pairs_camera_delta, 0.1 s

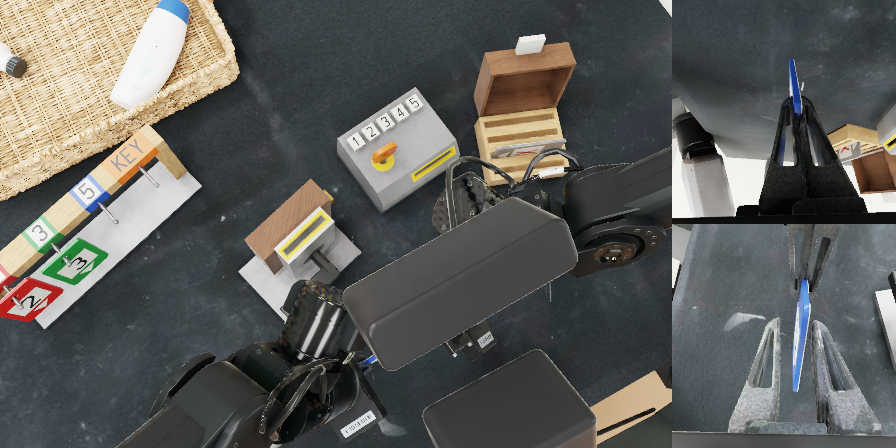R 69 123 668, -65 61 45, -56 -79 26, 22. L 27 151 684, 39 4 92, -53 -81 26, 4. Camera 817, 0 -21 -98

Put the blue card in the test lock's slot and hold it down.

R: position x=-8 y=+2 z=+1 rotation rx=-0.3 ry=-0.3 rz=+1.1 grip=+2 | L: position x=+0 y=+0 z=+0 grip=-4
